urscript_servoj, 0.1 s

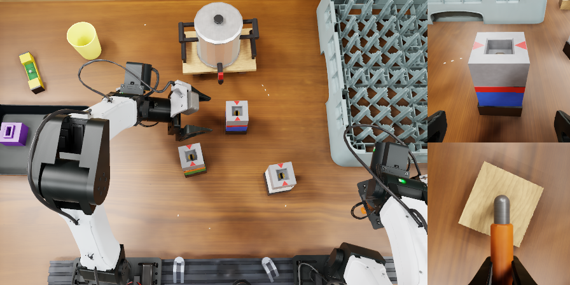R joints -16 62 29 -50 22 61, 139 -354 61, 0 -39 -92, -98 -19 8, 15. L joints -6 118 63 -13 67 67, 366 45 81, 3 -93 -35, -100 -3 -2, 81. Camera 33 24 898, 30 0 -95, -1 -100 -1
servoj([-0.2802, 1.0854, 0.5124, -0.8770, 0.3896, 1.0572]) # right
rq_move(214) # right
servoj([-0.1009, 2.0607, 1.1074, -0.2238, 1.1621, 1.1697]) # left
rq_move(33) # left

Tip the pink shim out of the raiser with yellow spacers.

servoj([-0.2757, 1.0901, 0.5294, -0.8828, 0.3835, 1.0691]) # right
rq_move(255) # right
rq_move(30) # left
